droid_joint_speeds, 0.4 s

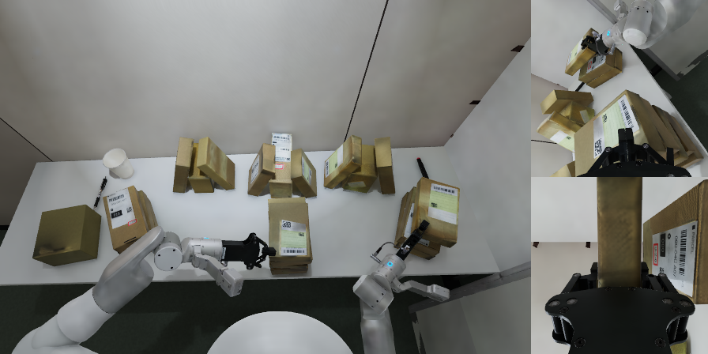R joints -14 8 -4 -124 73 -46 -36, 422 -412 172, 72 -68 -10, -9 5 -99, 40. L joints -50 66 49 -125 -30 0 -47, 325 21 262, 11 -91 -41, -74 20 -65, 0. Camera 105 -3 1030, 50 5 -87, 2 -100 -4

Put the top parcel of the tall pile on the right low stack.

[0.23, -0.08, -0.07, 0.11, -0.26, -0.12, -0.29, 1.00, 0.00, 0.00, 0.00, 0.00, 0.00, 0.00, 0.00, 1.00]
